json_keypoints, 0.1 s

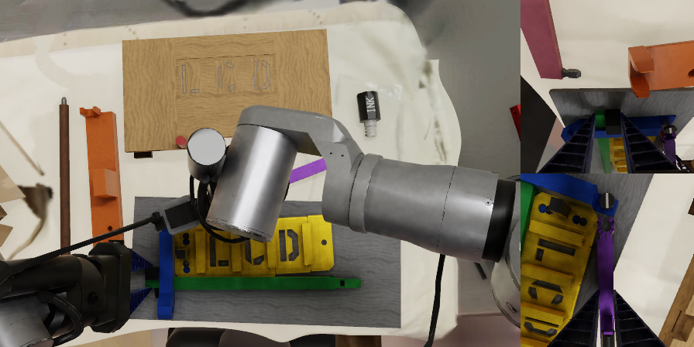R 333 26 21, -9 18 -98, 93 36 -2, 19. L 211 160 6, 0 -30 -95, 100 0 0, 33. Camera 304 1 749, 10 -3 -100, 0 -100 3
{"right": {"points": [344.6, 4.7, 139.0, 315.3, 18.9, 21.8, 351.7, 32.9, 20.9]}, "left": {"points": [211.0, 195.8, 120.5, 237.7, 160.0, 6.0, 184.3, 160.2, 5.9]}}

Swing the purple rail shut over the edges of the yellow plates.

{"right": {"points": [344.9, 7.9, 139.0, 325.4, 24.7, 21.4, 344.1, 31.9, 21.0]}, "left": {"points": [211.2, 195.7, 120.6, 221.2, 160.1, 6.0, 201.2, 160.1, 6.0]}}
